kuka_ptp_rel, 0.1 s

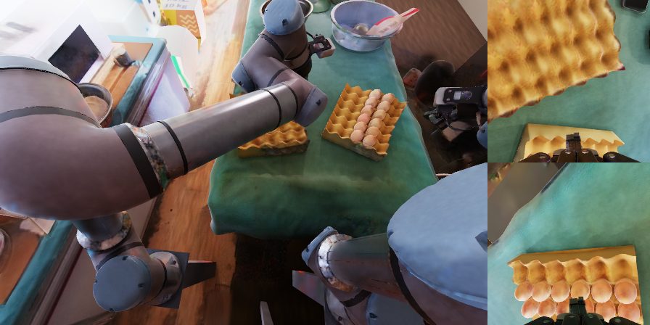R joints 45 -92 114 -129 -70 -95, 527 -509 231, 45 5 -89, -73 60 -33, 1. L joints 45 -67 86 -137 -92 53, 621 -136 240, 31 -36 -88, 93 -6 36, 0. Camera 76 -4 740, 44 9 -89, 10 -99 -5

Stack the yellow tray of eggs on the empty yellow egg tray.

R: PTP_REL {A1 0.08, A2 1.45, A3 0.01, A4 -1.49, A5 -0.19, A6 -1.57}
R: GRIP(0.2)
L: PTP_REL {A1 -0.31, A2 3.22, A3 -3.81, A4 0.92, A5 -0.48, A6 2.60}
L: GRIP(0.4)
